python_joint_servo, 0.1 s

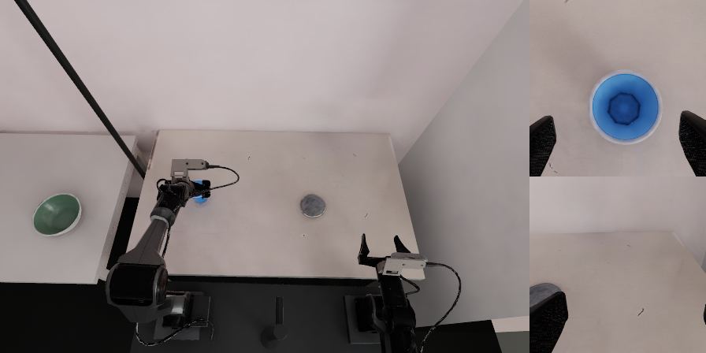R joints -2 0 2 -4 13 1, 181 -303 149, 98 -5 -19, -4 -100 2, 94. L joints -1 83 -50 0 29 -3, 356 287 125, 51 2 -86, 2 -100 -1, 94. Camera -92 43 1000, 49 0 -87, 1 -100 1
right.servo_j([-0.038, -0.003, 0.040, -0.065, 0.227, 0.015])
right.gripper.move(0.094)
left.servo_j([-0.023, 1.449, -0.866, -0.005, 0.506, -0.048])
left.gripper.move(0.094)

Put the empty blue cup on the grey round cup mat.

left.servo_j([-0.026, 1.455, -0.909, -0.016, 0.548, -0.046])
